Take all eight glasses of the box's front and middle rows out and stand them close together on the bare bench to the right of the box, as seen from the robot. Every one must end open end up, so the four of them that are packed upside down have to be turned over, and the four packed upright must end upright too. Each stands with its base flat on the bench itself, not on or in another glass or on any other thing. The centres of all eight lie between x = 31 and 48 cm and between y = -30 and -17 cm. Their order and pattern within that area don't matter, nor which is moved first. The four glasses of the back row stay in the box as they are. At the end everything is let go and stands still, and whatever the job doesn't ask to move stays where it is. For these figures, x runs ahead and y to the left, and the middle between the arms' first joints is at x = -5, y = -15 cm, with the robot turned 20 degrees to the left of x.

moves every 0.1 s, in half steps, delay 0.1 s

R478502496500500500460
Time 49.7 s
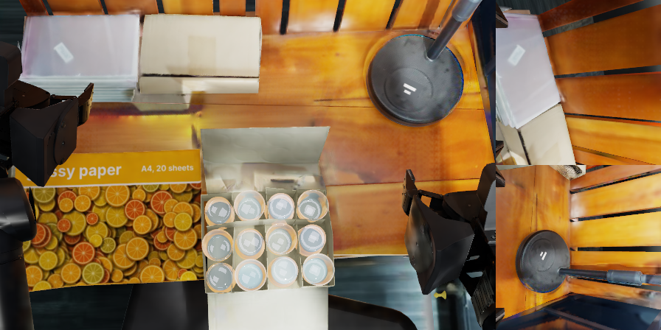C576 R568704301494556583600501506105e575664171 L431708337526558577594504465105e433674213

R453502492500500500460
R416504486492492497460e513502509
R394506482483486494477e523510530
R378502483473472488490
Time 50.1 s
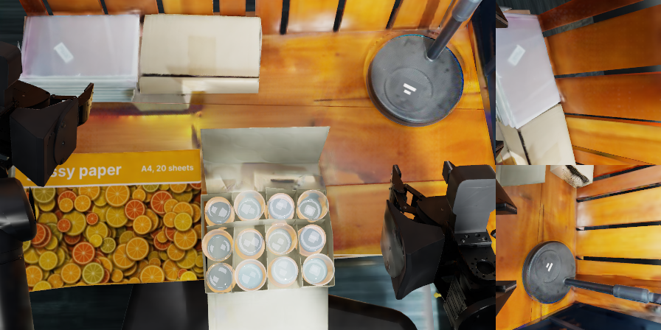C576 R555706297494562578600498509059e575666176 L431708337526558577594504465105e433674213

R372500484466464483500
R375490494466462481500
R373490494466464481500
R375490494466464481500
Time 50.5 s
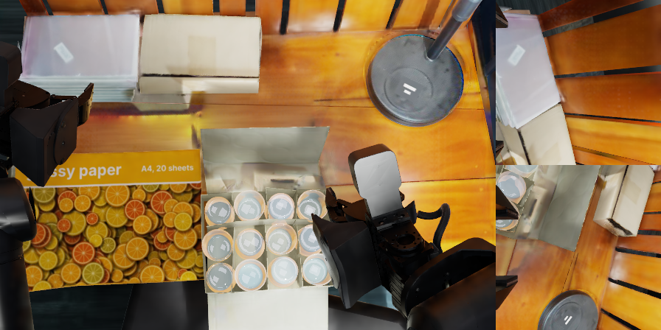C576 R530708292486581557594493533056e574672195 L431708337526558577594504465105e433674213

R378506479457460474500e513484728
R382510465451456470500e524464737
R387508454449452469500e547430761
R425512447451456466500e552418738
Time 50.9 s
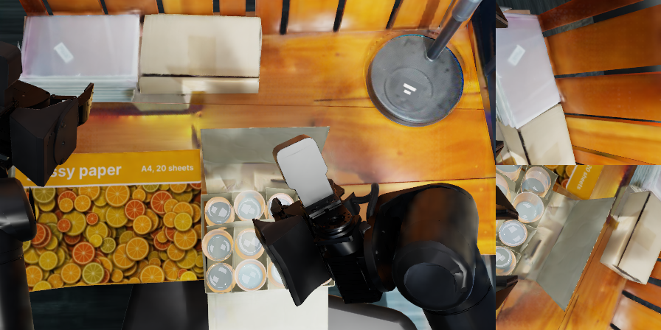C576 R511710288481588543587495549056e577670218 L431708337526558577594504465105e433674213

R474528438452462460500e549416700
R540546430452464454500e551416656
R582552434458466458500e548426608
R596546449471472471500
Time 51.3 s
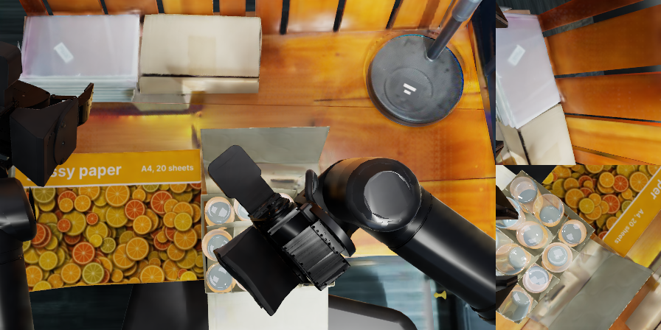C576 R511716274492599511572498570056e584661241 L431708337526558577594504465105e433674213

R585538448478478480500
R562544456487488489500
R545550468496496496500e535490489
R526548475e528488495
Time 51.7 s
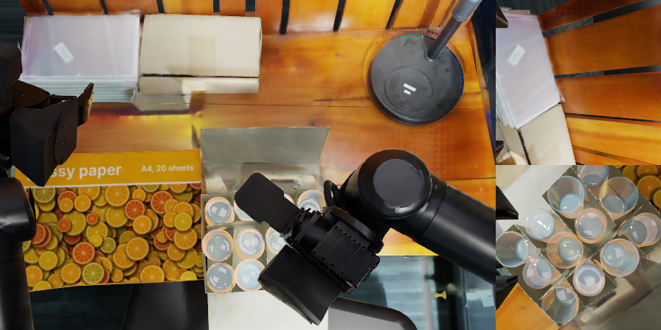C576 R524725265499600500565501576056e590657245 L431708337526558577594504465105e433674213

R515538493
R504520498
R502508496
R498500500
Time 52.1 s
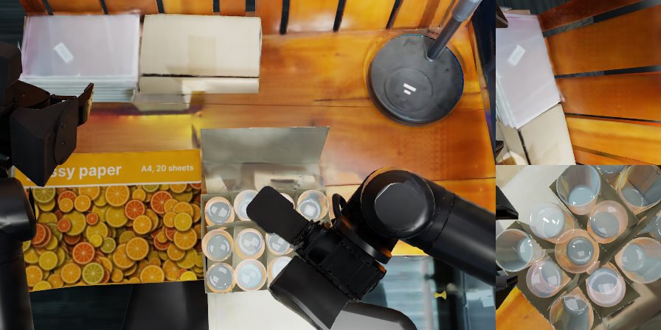C576 R526730264500600501564500577056e593656243 L431708337526558577594504465105e433674213

R498500500
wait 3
R504506500
R506510499
R510512497498498498500e509484515
R512514497e512478521
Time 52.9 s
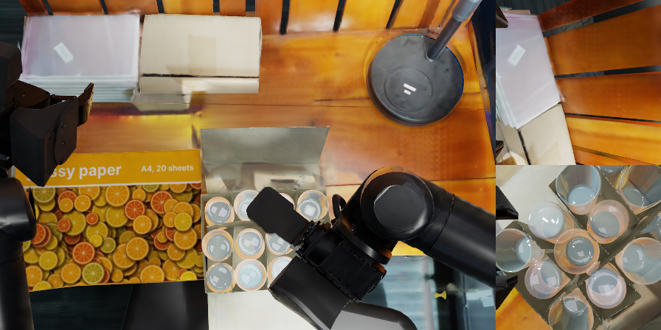C576 R526731263499600499564501577056e593655244 L431708337526558577594504465105e433674213

R514512505
R506508503
R502506500
R500504500e507484515
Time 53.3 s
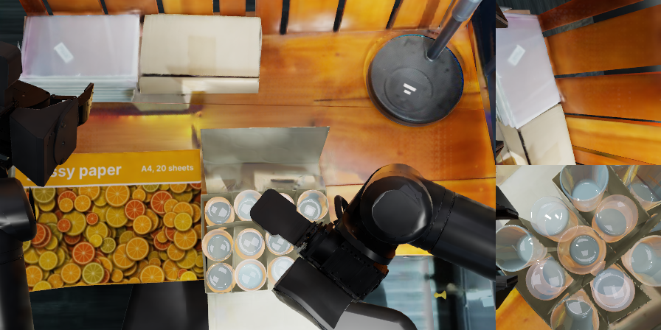C576 R527733264500600500563500577056e595653246 L431708337526558577594504465105e433674213

R500504500e508482519
R504502504
R504504502
R502504500
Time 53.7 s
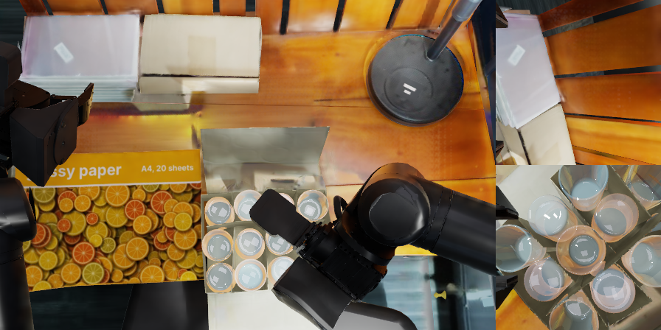C576 R527734264500600500563500577056e595651248 L431708337526558577594504465105e433674213

R502504500
R502506500e503488512
R502506500e503488512
R500500500
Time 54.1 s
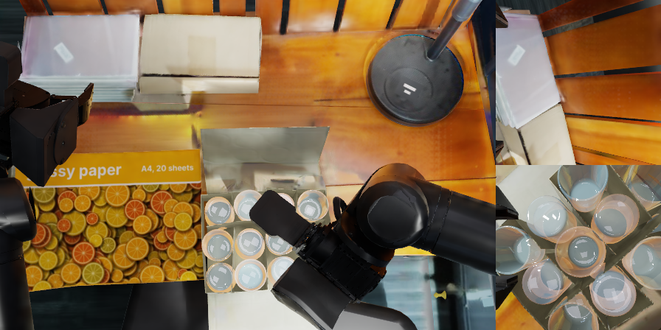C576 R527735264500600500563500577056e595651249 L431708337526558577594504465105e433674213

R500500500
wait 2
R500498500
R500496500
R500496500500500502475
